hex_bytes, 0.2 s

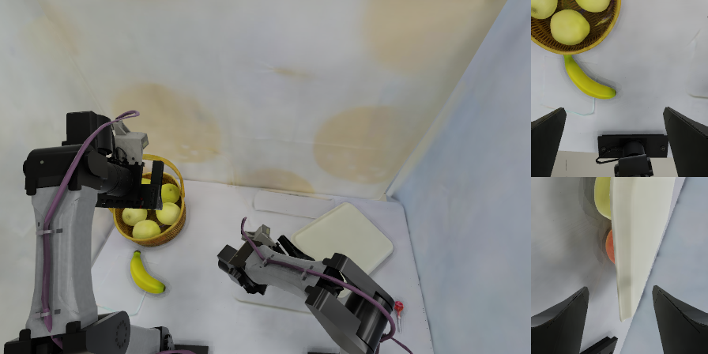R 96 745 281, 60 58 54, 53 -80 28, 56. L -289 530 347, 3 87 49, 100 0 -6, 87. Camera 850, -1 78 62, 100 1 0

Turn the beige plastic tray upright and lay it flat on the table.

8007FA9277F18168005F6800800800800800800000
